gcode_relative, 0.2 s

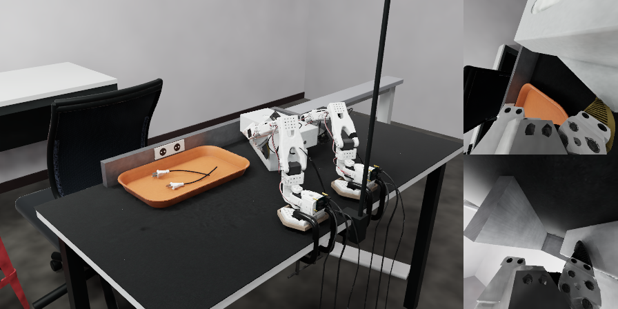R 335 -303 53, 70 -41 -59, 25 91 -34, 61. L 314 -32 82, 77 -35 -53, -63 -33 -70, 76. Camera -653 949 636, 67 -62 -40, -68 -73 0

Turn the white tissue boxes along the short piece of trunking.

T1 G91 G1 X-25.5 Y-2.1 Z-1.1 A1.2 B2.9 C-1.5 S61.9
T2 G91 G1 X0.2 Y0.1 Z-0.6 A0.0 B0.0 C-0.3 S75.6
